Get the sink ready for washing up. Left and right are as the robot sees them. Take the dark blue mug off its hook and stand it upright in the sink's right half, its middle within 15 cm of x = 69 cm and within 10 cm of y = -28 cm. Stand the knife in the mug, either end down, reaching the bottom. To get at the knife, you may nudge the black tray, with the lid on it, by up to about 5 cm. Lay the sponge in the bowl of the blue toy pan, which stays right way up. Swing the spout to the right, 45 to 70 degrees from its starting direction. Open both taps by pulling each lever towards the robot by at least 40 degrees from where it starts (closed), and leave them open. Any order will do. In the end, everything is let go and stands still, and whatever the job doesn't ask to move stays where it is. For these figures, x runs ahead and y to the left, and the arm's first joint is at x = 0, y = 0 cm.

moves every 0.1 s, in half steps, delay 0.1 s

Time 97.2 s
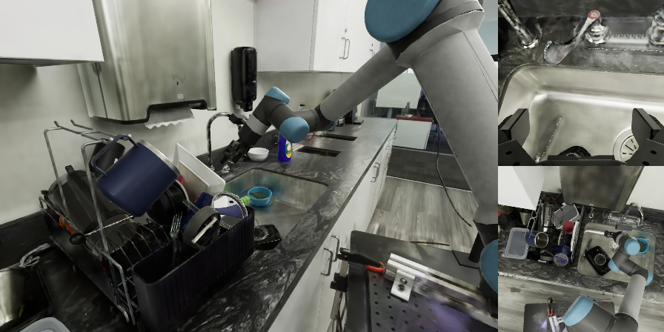C521 R483575452441580506540524588082

R660440358438490502500
R649436354439494506500
R633434355441498509500
R617434364446500511500
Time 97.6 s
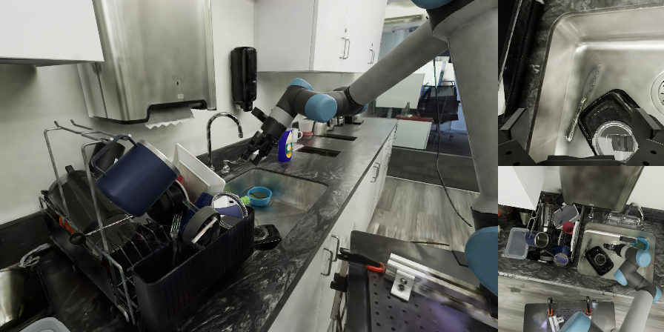C521 R502569436442579482536546581082

R598438375451502511500
R581444393460504512500
R563454412468504509500
R546464435477504507500
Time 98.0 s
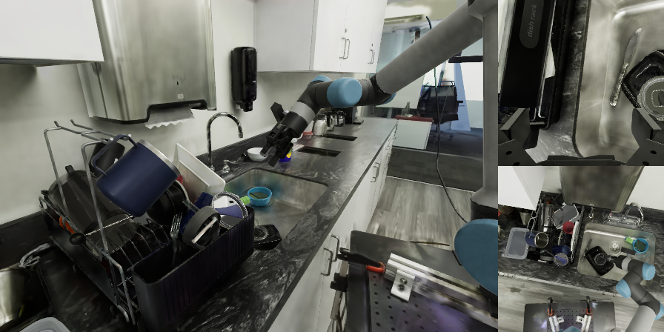C521 R514562421438571466534563569082

R529476458486504505500
R518484476493502504500
R511490488
R507494493
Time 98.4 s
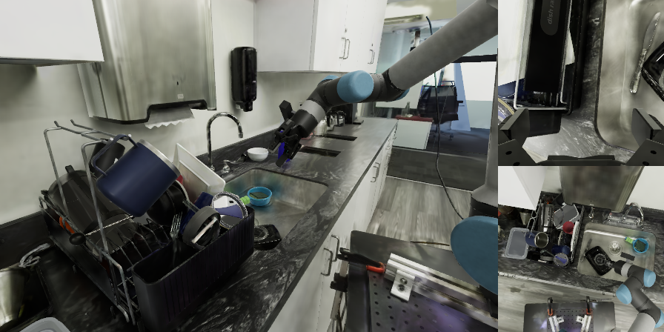C521 R518559415436567461533569564082

R504496496
R503496497
R503496497
hold
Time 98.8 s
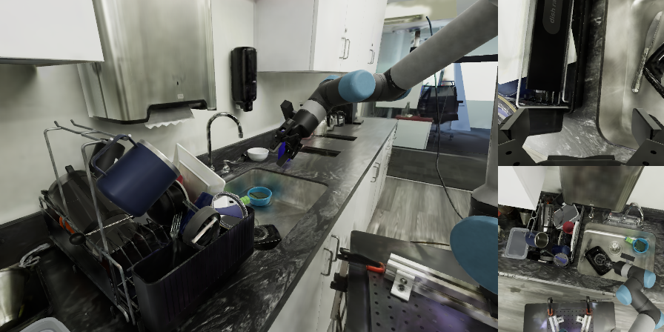C521 R519559414436566461533570564082

hold
hold
hold
hold
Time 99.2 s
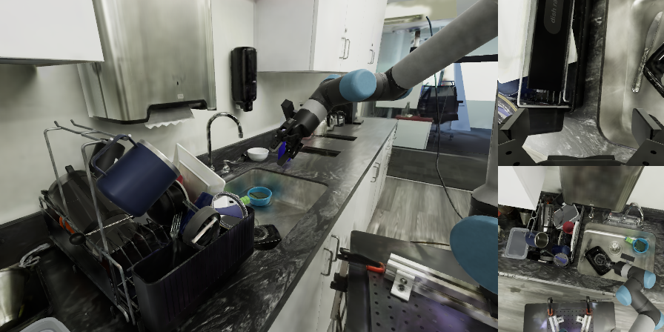C521 R519558414436566461533570564082

hold
R486498494499500499500
R451488469494500500500
R401470430489498499500
R347452382480496499500
R303434330473494500500
R336444351477494499500
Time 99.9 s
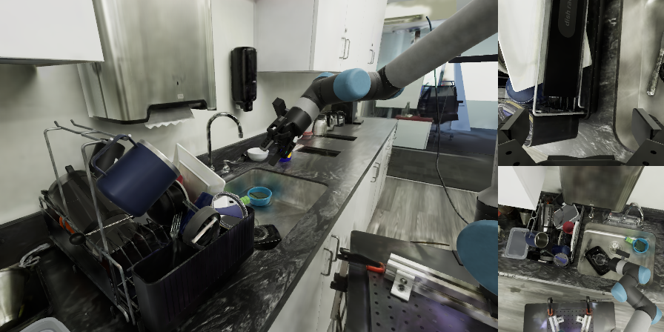C521 R509555407436565459533572561082

R324434314473492500500
R327428287469490498500
R365442323475492498500
R370438305473490497500
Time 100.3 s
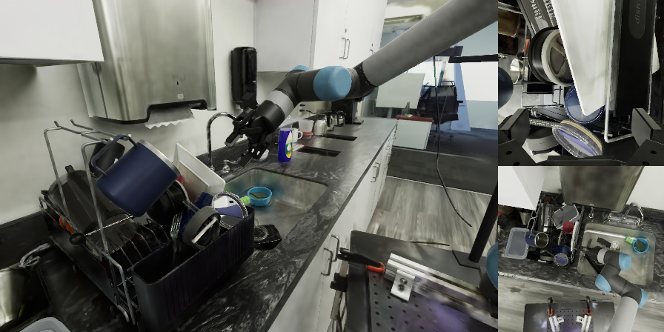C521 R488547386437560450532578554082

R391442314475490496500
R410452339479492497500
R438466382485494498500
R460480425490496498500
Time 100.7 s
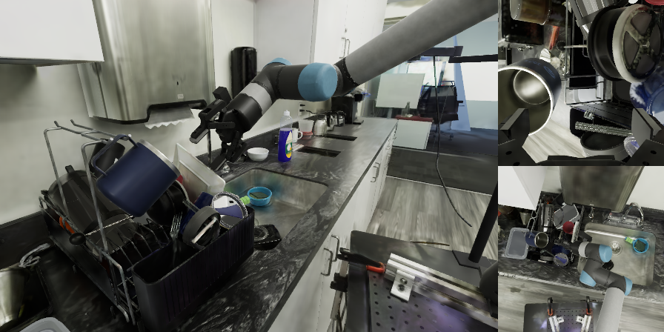C521 R475540365440555442531583546082

R478490458494498500500
R489496478
R494498490
R495500494
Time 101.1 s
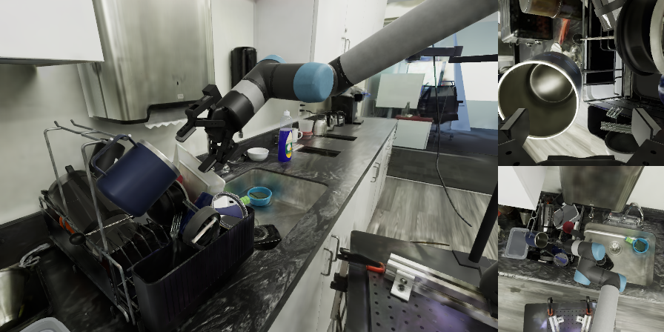C521 R472538358441553440531584544082

R496502496
R497502497
hold
hold
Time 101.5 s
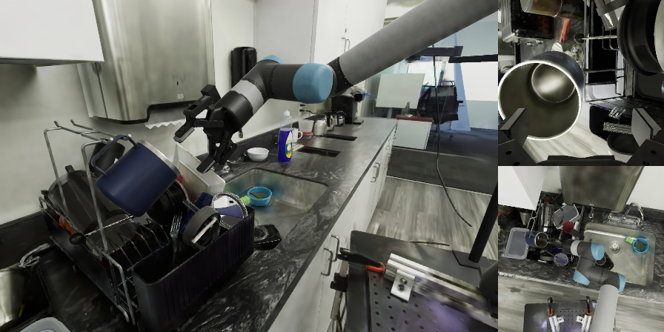C521 R471538357441553439531584544082

hold
hold
R495506494501500499460
R488512487504500499460
R481518479504502499460
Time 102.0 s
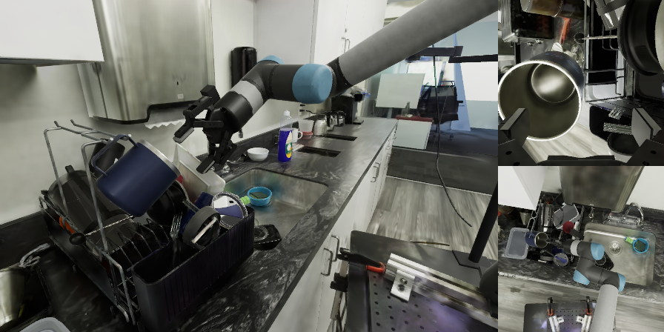C521 R471539357441553439531584544082

R476522473
R475526469506502498466
R479522473504502499480
R479524473503502497487
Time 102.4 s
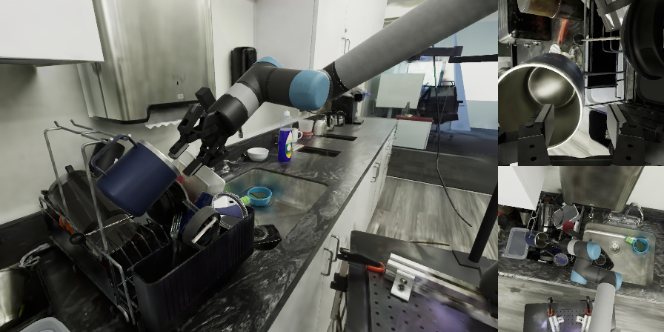C521 R468541355441555441531583546043

R479526473501502499489
R483522478501500499491
R483524478500500497485
R482524476499500499490
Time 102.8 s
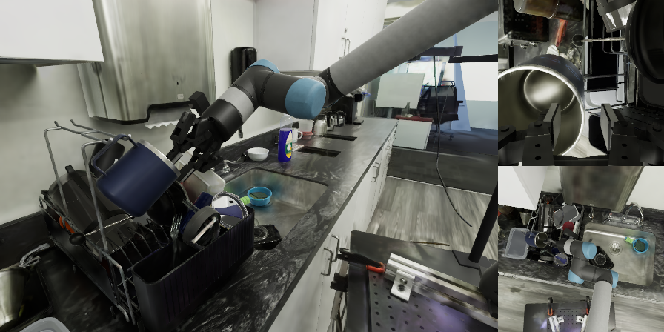C521 R465543352440555442532583546033

R487520482499500499493
R489514488500500500493
R493510493500500500473
R497506497500500500476
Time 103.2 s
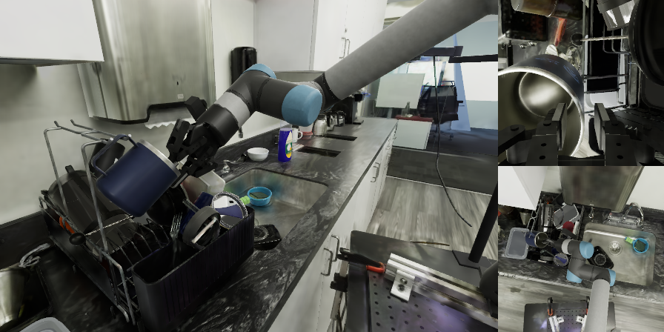C521 R463545350441555442532583546024

R500504497500500500476
R501504499500500500476
R501502499500500500485
R501502499500500500494
